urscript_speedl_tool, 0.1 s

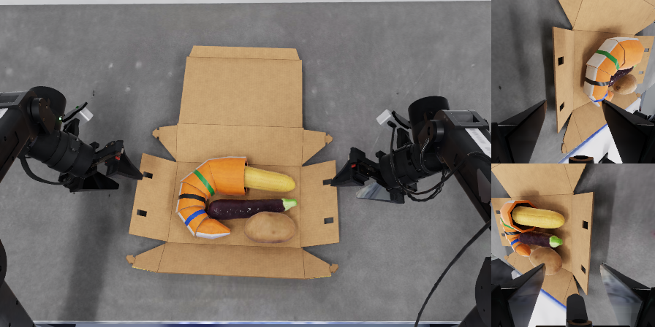R 175 758 337, -64 77 2, 77 64 -5, 65. L -225 759 355, 63 77 -5, 77 -64 -3, 66. Camera 848, -1 89 46, 100 1 0

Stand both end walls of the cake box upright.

speedl(in_tool([-0.003, 0.000, 0.154, 0.00, 0.00, 0.00]), a=5) # right
rq_move(64) # right
speedl(in_tool([0.016, 0.005, 0.136, -0.02, 0.01, 0.03]), a=5) # left
rq_move(61) # left
